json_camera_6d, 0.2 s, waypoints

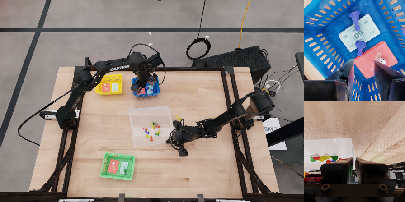R 85 214 1004, -76 37 53, 13 89 -43, 2. L -43 -97 1121, 7 38 92, -50 82 -30, 19. Camera 1036, -1 -41 -91
{"right": {"position": [0.085, 0.214, 1.004], "rotation": [0.632, 0.260, 0.730, 0.129, 0.893, -0.431], "gripper": 0.002}, "left": {"position": [-0.043, -0.097, 1.121], "rotation": [0.866, 0.435, -0.249, -0.496, 0.815, -0.300], "gripper": 0.019}}

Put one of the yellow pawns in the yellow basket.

{"right": {"position": [0.085, 0.214, 1.004], "rotation": [0.632, 0.261, 0.729, 0.130, 0.892, -0.432], "gripper": 0.000}, "left": {"position": [-0.044, -0.103, 1.106], "rotation": [0.866, 0.438, -0.242, -0.496, 0.815, -0.300], "gripper": 0.029}}
